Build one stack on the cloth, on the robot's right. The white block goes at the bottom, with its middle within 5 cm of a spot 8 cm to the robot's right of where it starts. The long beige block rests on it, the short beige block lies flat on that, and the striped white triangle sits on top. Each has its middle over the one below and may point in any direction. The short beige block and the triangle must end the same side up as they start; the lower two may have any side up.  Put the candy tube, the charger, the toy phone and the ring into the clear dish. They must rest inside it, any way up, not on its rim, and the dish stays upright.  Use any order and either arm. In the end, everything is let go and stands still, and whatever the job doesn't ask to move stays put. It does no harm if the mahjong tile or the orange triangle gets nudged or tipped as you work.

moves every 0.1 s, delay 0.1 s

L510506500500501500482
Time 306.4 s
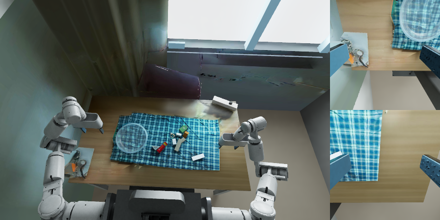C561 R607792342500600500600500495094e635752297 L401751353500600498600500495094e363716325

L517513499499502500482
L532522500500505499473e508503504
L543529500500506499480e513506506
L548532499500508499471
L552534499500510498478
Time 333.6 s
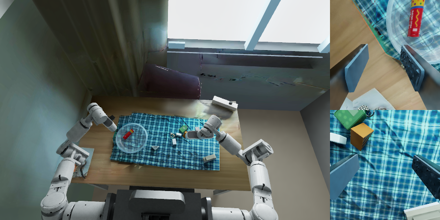C561 R556804367495595529599501514072e617741312 L415792377506600507575500433041e372739322

R477500527507470502500e501501499
R476500528506471503500e498502500
R476503528505474504500
R477506527504477504500
R484509517502485503500
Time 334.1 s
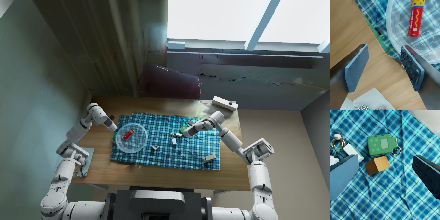C561 R546805381477592533580499560072e617740312 L415792377506600507575500433041e372739322

R491512508501491502500
R497508503501495501500
R500502501
hold
hold
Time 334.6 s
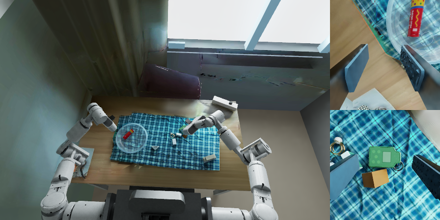C561 R543808385471590531572500569072e614741312 L415792377506600507575500433041e372739322

hold
R498508500500502500500
R496517501500503500500
R494521503
R493521506500501500500
R494517505
R495513503
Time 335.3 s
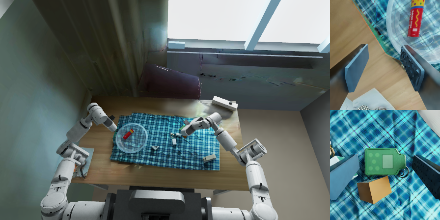C561 R541817387471590532575500567072e610744312 L415792377506600507575500433041e372739322

R497508503
R498506502
R499503501500500500460
R499501500500500500460
R500500500500500500460
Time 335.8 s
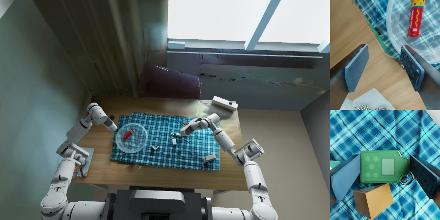C561 R540819388471590532575500567063e608745312 L415792377506600507575500433041e372739322

R500500500500500500460
R500500500500500500460
hold
R500489500
R500478500
R488470498501499501490
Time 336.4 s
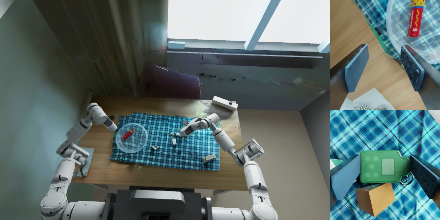C561 R539816387471590532574500567062e607744312 L415792377506600507575500433041e372739322

R476466496503498503490
R457472491505495505490
R444481487506494506490
R437488486507494508490
R437494486507493508490
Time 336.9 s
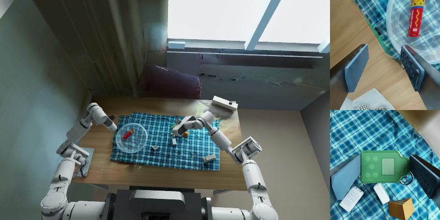C561 R519803385462585537570500572062e603743313 L415792377506600507575500433041e372739322

R438498485507492509490
R437498485508492510490e472520487
R438500485507493509490e469519485
R437499485506493510490
R437501485506493510490
